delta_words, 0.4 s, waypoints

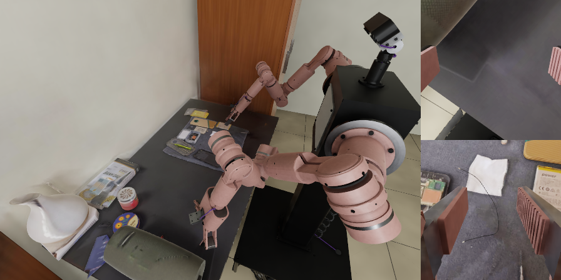R 98 655 987, -52 85 8, 18 2 98, 41. L -36 629 325, -29 95 9, -28 -17 95, 81. Camera 759, 0 63 78, 100 0 0

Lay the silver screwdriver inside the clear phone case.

R right 84 down 62 away 15 tipaway 0 open 1 L right 0
